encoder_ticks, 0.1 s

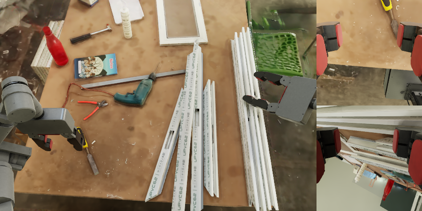R joints -9 39 162 61 157 -31 -111, 713 -368 136, 58 55 -60, -81 38 -44, 105. L joints -149 -61 126 -111 -72 134 -66, 381 443 152, -1 1 -100, 2 -100 -1, 106. Camera 17 27 1205, 48 3 -88, 6 -100 -1
1945,2487,3887,2747,3836,1694,785,105,351,1351,3482,781,1225,3569,1295,106

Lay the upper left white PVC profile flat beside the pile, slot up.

1957,2478,3866,2776,3831,1709,792,106,351,1351,3482,781,1225,3569,1295,106
